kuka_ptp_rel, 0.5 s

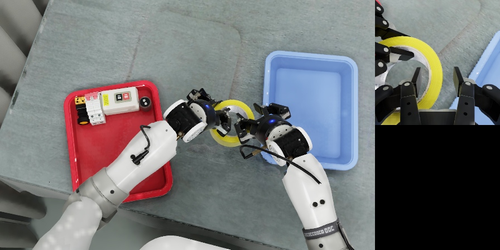R joints -30 -12 35 -83 59 -10 55, 478 -59 119, 49 46 -74, 69 -73 0, 47. L joints -30 3 -35 -81 -69 0 -64, 475 7 118, 50 -36 -79, 58 81 0, 24. Camera 118 9 1237, 25 6 -97, 24 -97 0

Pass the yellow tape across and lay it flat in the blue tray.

R: PTP_REL {A1 -0.18, A2 0.20, A3 0.24, A4 -0.01, A5 0.11, A6 0.43, A7 0.42}
R: GRIP(0.0)
L: PTP_REL {A1 -0.03, A2 0.01, A3 0.01, A4 0.16, A5 0.03, A6 -0.09, A7 0.01}
L: GRIP(0.0)
